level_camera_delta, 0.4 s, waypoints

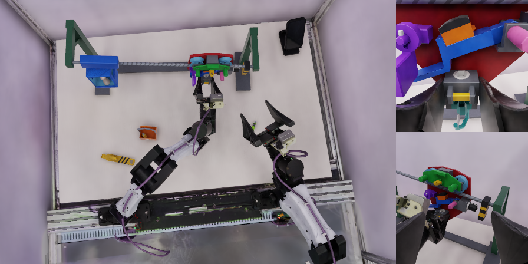R 188 1025 263, -45 -43 79, 87 -1 49, 86. L 36 1152 418, -1 -33 94, 99 13 6, 38. Camera 1391, 1 98 19, 100 -1 0

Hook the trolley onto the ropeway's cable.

R500500500500500500501 L507507501501503501462
